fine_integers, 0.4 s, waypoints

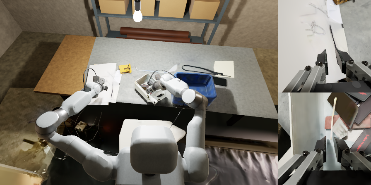R 661 13 33, 10 48 -87, 54 -76 -36, 18. L 650 351 139, 58 -6 -81, -9 -100 0, 18. Camera -115 38 1240, 55 2 -84, 3 -100 -1
66109,1334,3326,-25632,-7267,-3323,1812,65047,35150,13889,29558,-1314,9580,1755

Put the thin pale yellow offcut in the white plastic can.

66378,1532,3068,-25604,-7256,-3437,0,65039,35171,13879,29563,-1320,9573,1850
